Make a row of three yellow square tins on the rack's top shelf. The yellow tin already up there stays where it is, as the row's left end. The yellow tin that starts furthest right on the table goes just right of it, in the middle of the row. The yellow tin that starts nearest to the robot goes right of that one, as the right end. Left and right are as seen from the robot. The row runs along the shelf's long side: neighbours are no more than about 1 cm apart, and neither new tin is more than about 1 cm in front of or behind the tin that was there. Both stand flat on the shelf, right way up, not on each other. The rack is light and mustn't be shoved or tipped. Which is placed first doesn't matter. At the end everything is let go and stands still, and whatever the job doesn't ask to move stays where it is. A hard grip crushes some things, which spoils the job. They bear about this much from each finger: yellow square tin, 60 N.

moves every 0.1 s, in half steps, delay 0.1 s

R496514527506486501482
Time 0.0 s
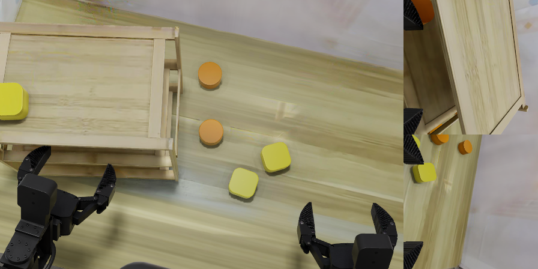C579 R562753268503560580600498497106e560680139 L448752291524557579596501470105e413684164

R491528552512474500482
R500522538508484499485
R496524537508482501493e557526537
R486534549511472502500e568536553
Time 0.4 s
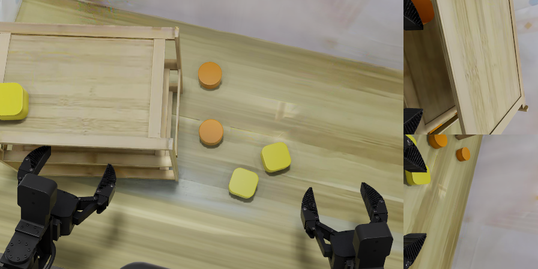C579 R561757276492555583600499510088e566686144 L448752291524557579596501470105e413684164

R495532539508476499500
R488534539508476501500
R479544544509470503500
R492536534504480501500
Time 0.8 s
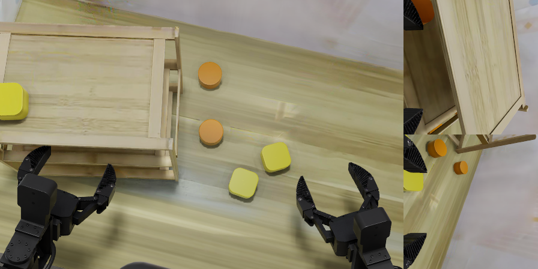C579 R557763284475549584596500529087e576692154 L448752291524557579596501470105e413684164

R487536531504478501500
R473548533507468503500
R488536524504478501500
R487536520502478500500
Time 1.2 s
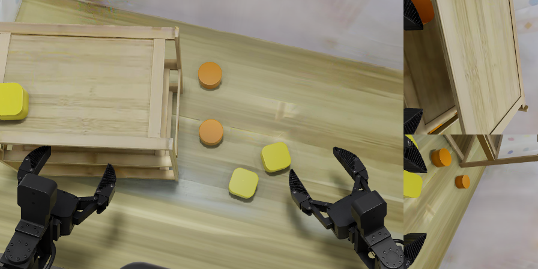C579 R554771290460545579589500545087e580698165 L448752291524557579596501470105e413684164

R472546517502468500500
R486536515500478500500
R488530512498478498500
R481534507498470498500
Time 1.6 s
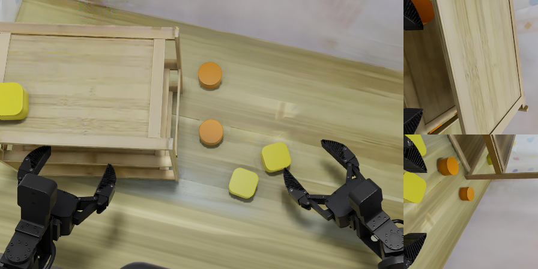C579 R550779292446545571580500560087e583703176 L448752291524557579596501470105e413684164

R487526508500478498500
R491522506497478496500
R486522500495470495500
R497514507497478496500
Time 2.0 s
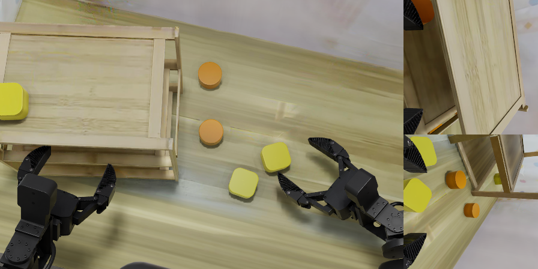C579 R546784292434547559567501575087e585705186 L448752291524557579596501470105e413684164

R499508506497476494500
R496512499495468493500
R499506506496464490500
R501504506496464489500
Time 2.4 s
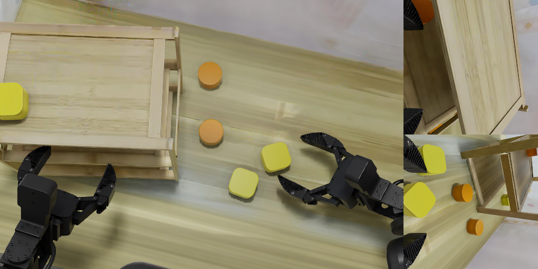C579 R545786292425551542550501587087e588705196 L448752291524557579596501470105e413684164

R503500506498464488500
R503500504498464488500
R501506504498472490500
R497508507499480494500
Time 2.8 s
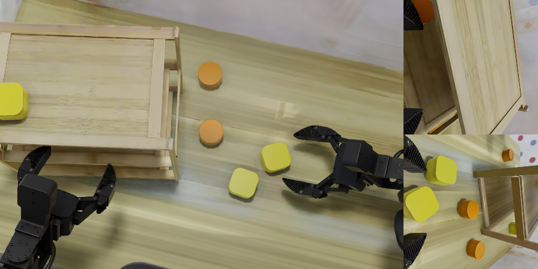C579 R545787292422558521526500597087e589704208 L448752291524557579596501470105e413684164

R492512503499484494500
R492512503499484494500
R492508501499488496500
R496504503
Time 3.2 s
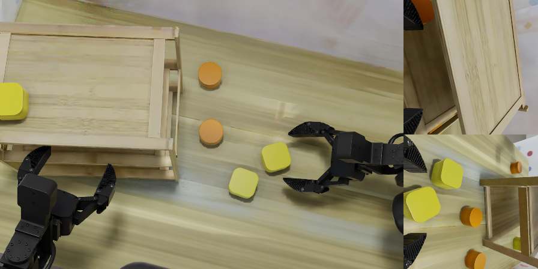C579 R544789292422562511514500599087e588704216 L448752291524557579596501470105e413684164

hold
hold
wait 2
R490516502
R482528503
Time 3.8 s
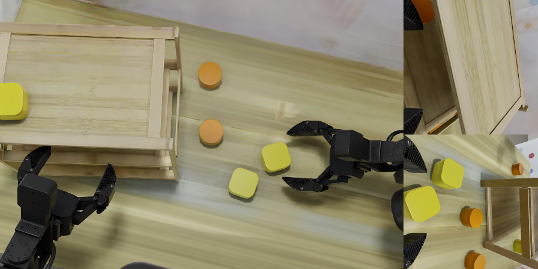C579 R543790292422562510513500599087e587704218 L448752291524557579596501470105e413684164

R482526503
R489520504
R493520505
R490518504
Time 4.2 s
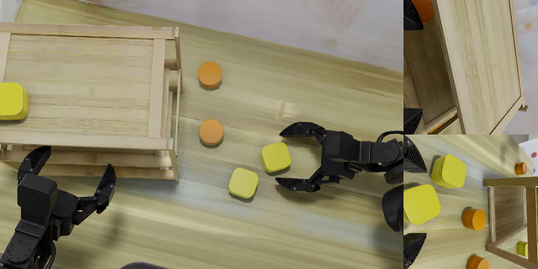C579 R540795292422562510513500599087e584705222 L448752291524557579596501470105e413684164

R492514503
R494512503
R494512503
R494512503
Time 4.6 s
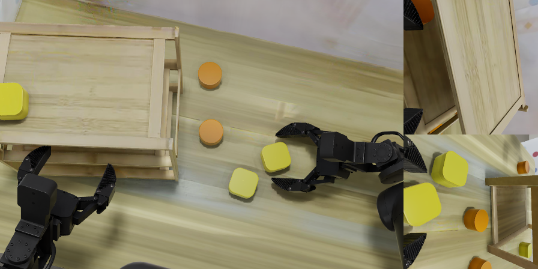C579 R539798293422562510513500599087e581705226 L448752291524557579596501470105e413684164

R494510503e483496531
R496506503e488496524
Re492496515
Re494496513
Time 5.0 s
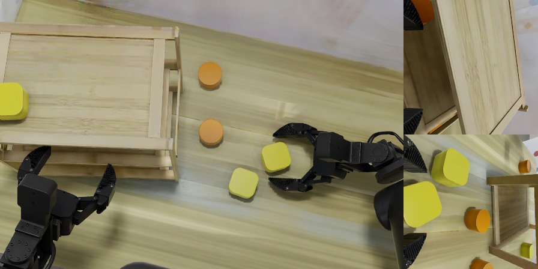C579 R538800293422562510513500599087e579705229 L448752291524557579596501470105e413684164

Re494498513
Re494498513
Re496498513
Re496496513
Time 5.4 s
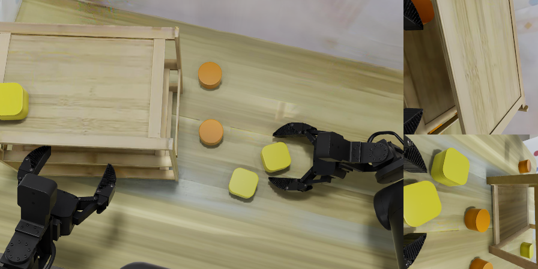C579 R538800293422562510513500599087e579705229 L448752291524557579596501470105e413684164

Re496496513
Re494498511
Re494498511
Re494498511
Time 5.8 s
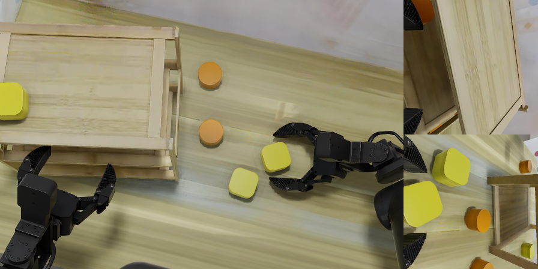C579 R538800293422562510513500599087e579705229 L448752291524557579596501470105e413684164

Re494498511
Re494498513
Re494498513
Re494496513
Re494496513
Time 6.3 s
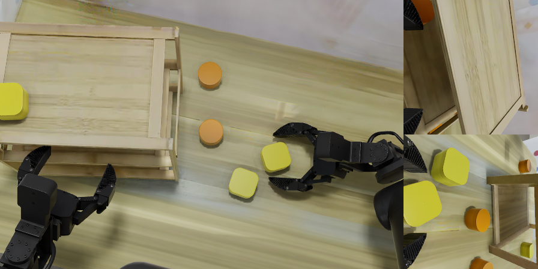C579 R538800293422562510513500599087e579705229 L448752291524557579596501470105e413684164

Re496496513
Re496496513
Re494496513
Re494498513
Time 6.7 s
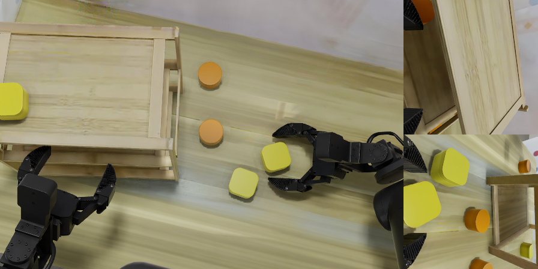C579 R538800293422562510513500599087e579705229 L448752291524557579596501470105e413684164

Re494498511
Re494498511
Re494498511
Re494498511
R500500500500498500460e494498513
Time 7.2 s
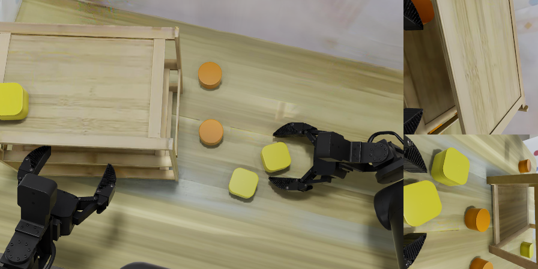C579 R538800293422562510513500599087e579705229 L448752291524557579596501470105e413684164

R500500500500498500460e496496513
R501498504500500500461
R502500500500500500480
R504500499500500500481
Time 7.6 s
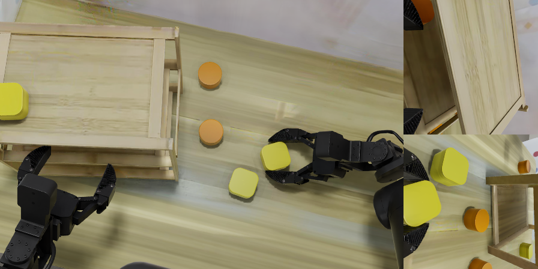C579 R538799293422562510512500599061e578704230 L448752291524557579596501470105e413684164

R502500500500500500481
R500500502500500500481
hold
hold
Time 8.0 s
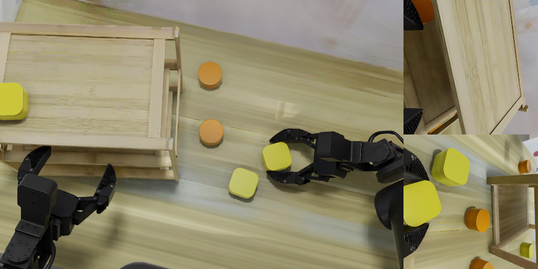C579 R538800293422562510513500599061e579704229 L448752291524557579596501470105e413684164

hold
hold
R497468505
R495438509500500502490
R484410525503500506490
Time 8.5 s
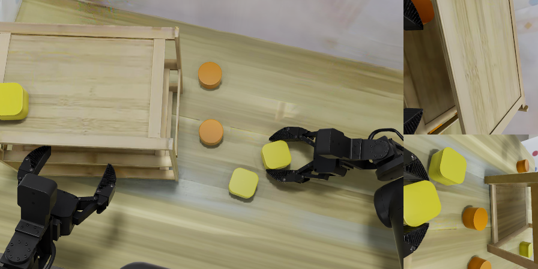C579 R538796294422562510513501599061e581705226 L448752291524557579596501470105e413684164

R474404539501500508490
R462400551503502508490
R460404553503504508490
R451402547503502506490
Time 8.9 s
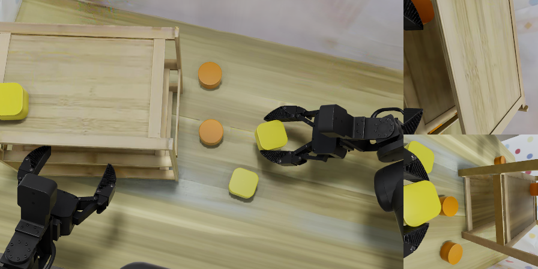C579 R532777302419558511514501599061e586704219 L448752291524557579596501470105e413684164

R451402545503504504490
R448398541503504504490
R447400537503506504490
R445398534504506501490
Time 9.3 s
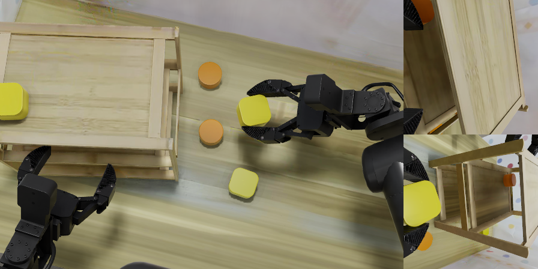C579 R521759310418556514517502598061e587704219 L448752291524557579596501470105e413684164

R440396530502506502490
R436398527502506502490
R433400526504508501490
R426404521504508499490
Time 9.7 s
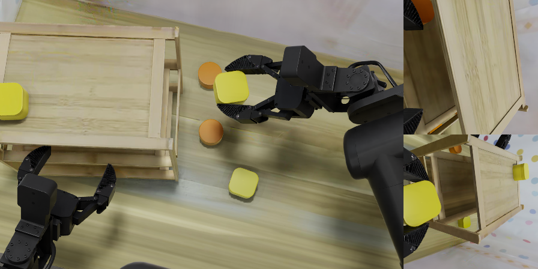C579 R509739316419555518523502597061e584704223 L448752291524557579596501470105e413684164

R422406517502506500490
R415412510502506500490
R410418509502508500490
R415438500502506500490
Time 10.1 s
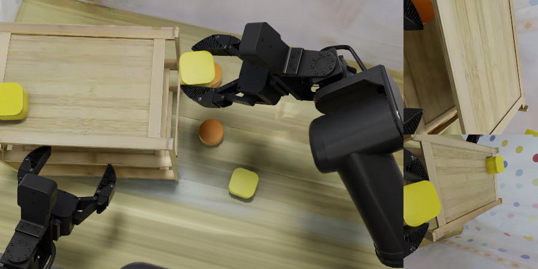C579 R494723319421556524529501596061e577704231 L448752291524557579596501470105e413684164

R424456497502504500490
R430470494500504498490
R454480494
R452488490502502498490e481494519
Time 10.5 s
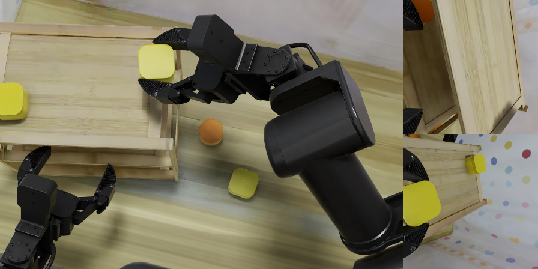C579 R479715319422557526533501595061e567704238 L448752291524557579596501470105e413684164

R441498490499506496490e473494519
R424494480500504498490
R451496488
R453504486500502498490
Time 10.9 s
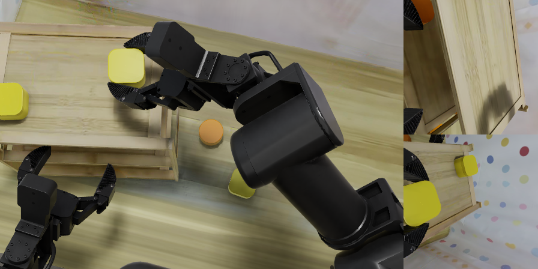C579 R468714317424558529536500593061e561704241 L448752291524557579596501470105e413684164

R445516485497506496490
R425518474e458500505
R455514483e483496507
R487506494e501494508 Le500500500
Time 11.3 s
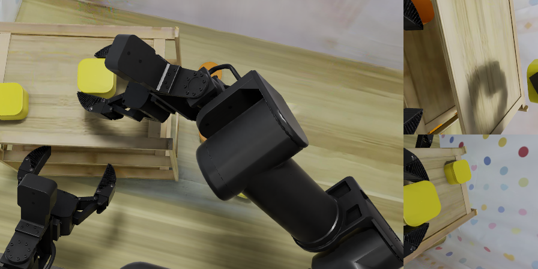C579 R457716313425559530538501592061e553704241 L448752291524557579596501470105e413684164

R475512494500504498490
R479514493e489498504 Le500500500
R484506489e501496508 Le500500500
R505502505e512492512 Le500500500
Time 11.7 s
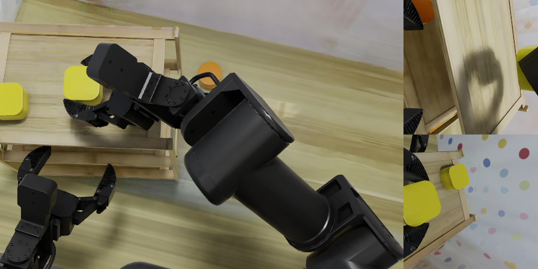C579 R452718311426559531539501592061e552704242 L448752291524557579596501470105e413684164

R505502503e512492510 Le500500500
R479514495500502498490
R477512496
R482506489
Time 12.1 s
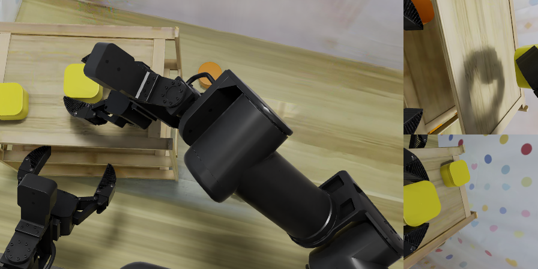C579 R451719312427560532540500591061e552703243 L448752291524557579596501470105e413684164

hold
hold
hold
Re521486519
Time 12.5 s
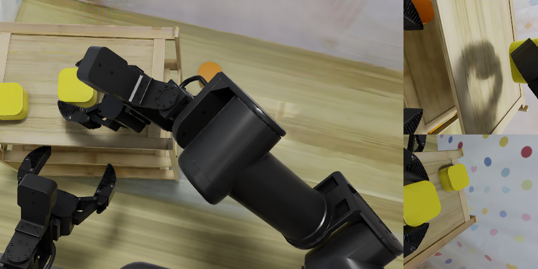C579 R449719311427560532540501592061e552703244 L448752291524557579596501470105e413684164

Re543472535
R507500507e550464542
R505500507e550458544
R510500512e552452546
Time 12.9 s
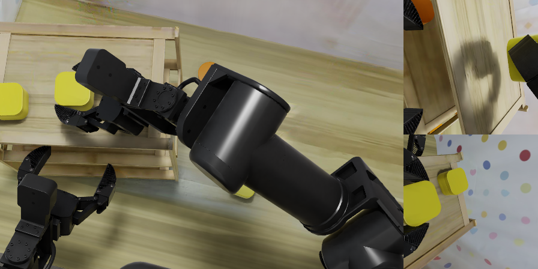C579 R448719309425560529539503592061e558699249 L448752291524557579596501470105e413684164

R516500520505506495490e555444549
R518500521503506495490e555436549
R513500514e557430549
R514502512500506498490
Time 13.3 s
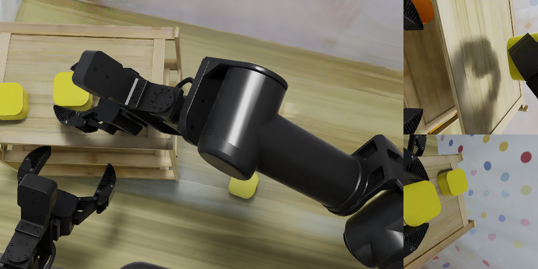C579 R448719309426560530538500593061e564692255 L448752291524557579596501470105e413684164

R514504510500506498490
R507502503e523470518
R503500504e521472517
R505500505
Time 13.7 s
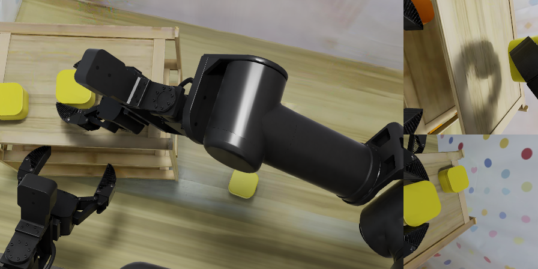C579 R449719311427560531539500592061e568688258 L448752291524557579596501470105e413684164

hold
hold
hold
hold
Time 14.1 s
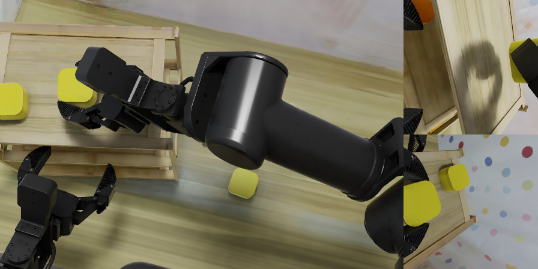C579 R449719311427561532540500592061e569686259 L448752291524557579596501470105e413684164

hold
hold
hold
R479506493
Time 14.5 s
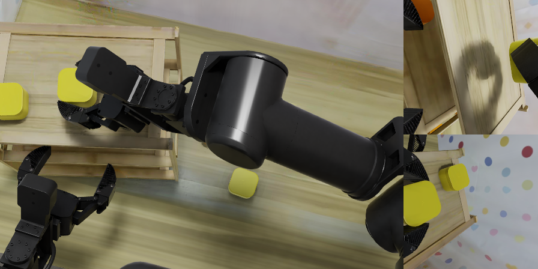C579 R449719311427561532540500592061e568686259 L448752291524557579596501470105e413684164

R458512489500504500490
R444520481
R450526482498502498490
R461524488e467498508
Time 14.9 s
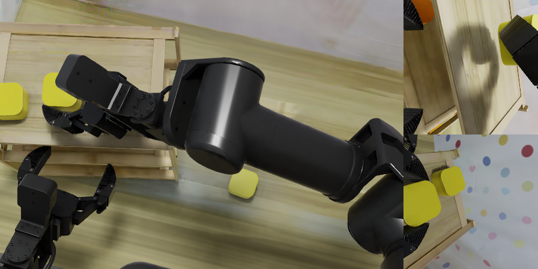C579 R442722310428561534542500591061e563688259 L448752291524557579596501470105e413684164

R474514490e486490511
R485516496
R485516496
R485516492
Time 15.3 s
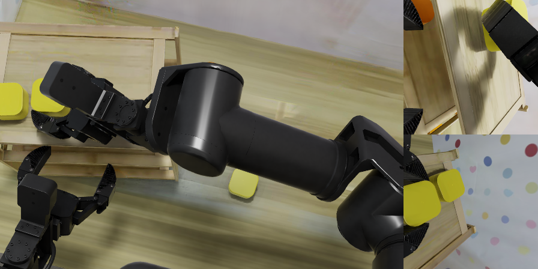C579 R437726309429561534543500590061e559687260 L448752291524557579596501470105e413684164

R486514492498500498490
R487512494e493492507
R491512495e499490508
R496512499
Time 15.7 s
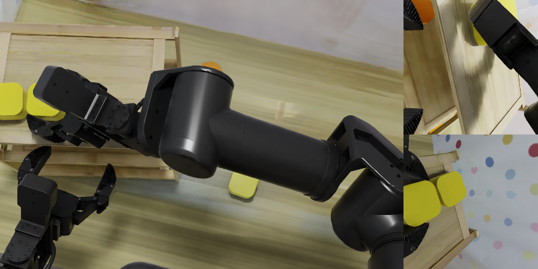C579 R435728308429562533543501590061e557687261 L448752291524557579596501470105e413684164

R496514499
R496510499
R495504495
R497502494
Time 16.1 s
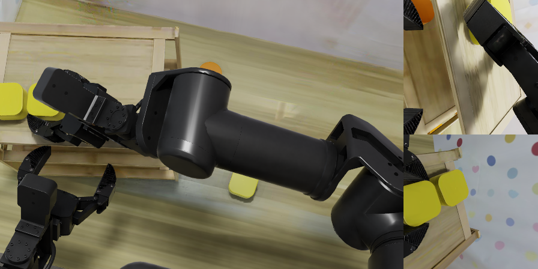C579 R435730308429562534543500590061e557687261 L448752291524557579596501470105e413684164

R497502496
R497502496
R497502496
R499502496
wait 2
R500502498500500500527
R500502498500500500527
R500500500500500500523
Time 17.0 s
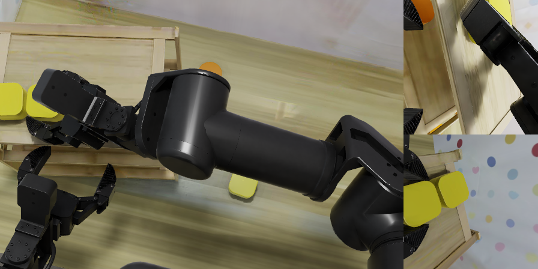C579 R434731307429562534543500590071e557687261 L448752291524557579596501470105e413684164

R500496502502500500509
R500496502
R501498504
hold
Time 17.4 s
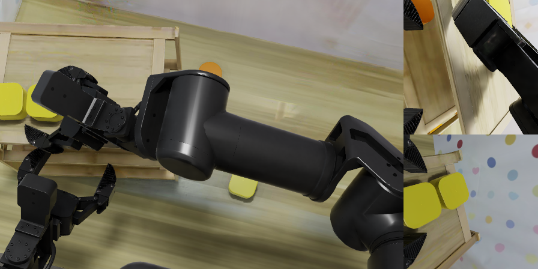C579 R434730307429562534543500590087e557687261 L448752291524557579596501470105e413684164

hold
R520476497500506502500
R539452493500510502500
R556452497501514504500
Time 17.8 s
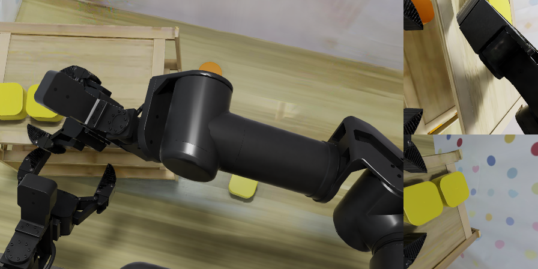C579 R437728307430562536545500589087e559688260 L448752291524557579596501470105e413684164

R565468501503518506500
R573482500503520506500
R544490497501512504500e544502484
R544496497501512504500e545502480
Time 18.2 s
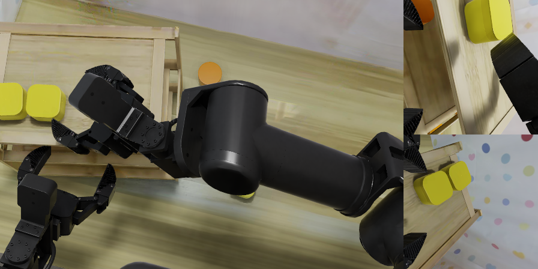C579 R449722307433560545556500583087e569691255 L448752291524557579596501470105e413684164

R560500498505518503500
R574508492503522506500
R545504490501514506500
R546506484500514502500
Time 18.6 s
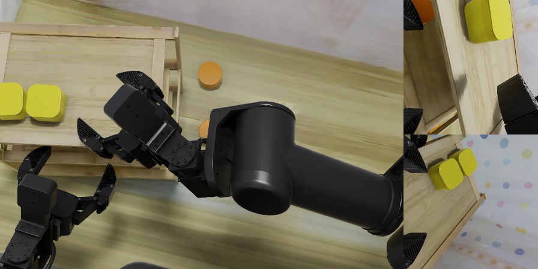C579 R461722306438557554565500576087e578693248 L448752291524557579596501470105e413684164

R557506478500520502500
R566512469498522502500
R541508477498514502500
R536512472498514500500
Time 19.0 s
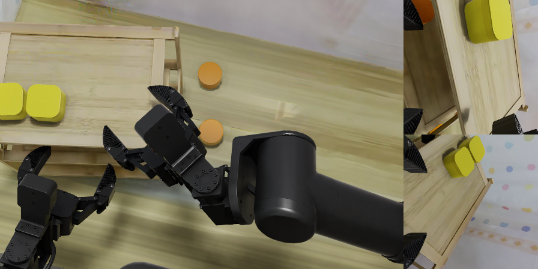C579 R472724302445556562575500567087e585696239 L448752291524557579596501470105e413684164

R544518462498520498500
R550526449494522499500
R530518462496514501500
R529526467496516499500
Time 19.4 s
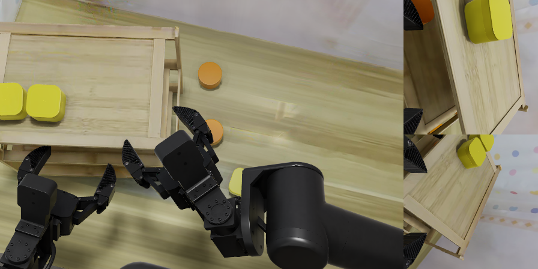C579 R481727296454558568583500556087e589699230 L448752291524557579596501470105e413684164

R536536463493522497500
R540546451491522497500
R539550455491524497500
R538556459489524498500
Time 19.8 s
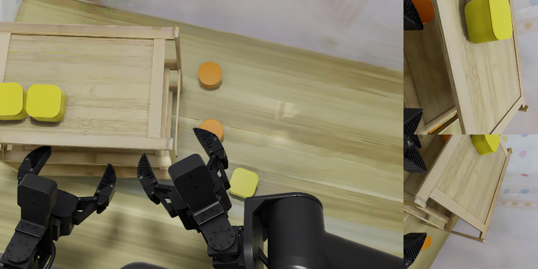C579 R489734290467560572591499542087e590701220 L448752291524557579596501470105e413684164

R534556462490524500500
R539560467492524499500
R537564469489524498500
R538564471489524498500
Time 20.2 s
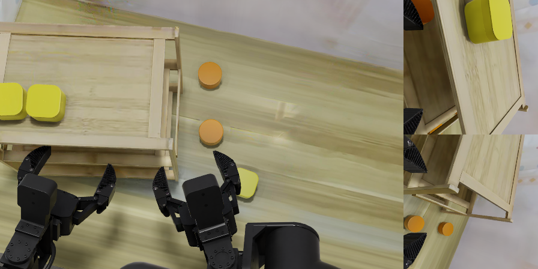C579 R497745284480565574597500526087e590704210 L448752291524557579596501470105e413684164

R534562476492526499500
R534566476492526499500
R534566476492524499500
R535566478492524499500
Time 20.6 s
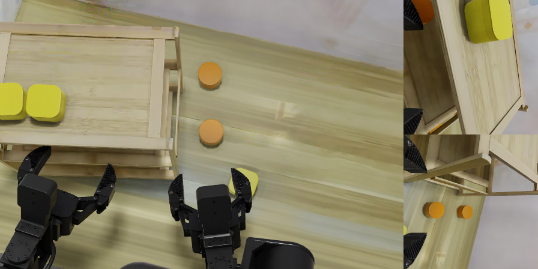C579 R504757280494568573600500508087e588705202 L448752291524557579596501470105e413684164

R535566482492526499500e474512452
R536564484492526501500e470512452
R536568484490526502500
R536568488492526501500
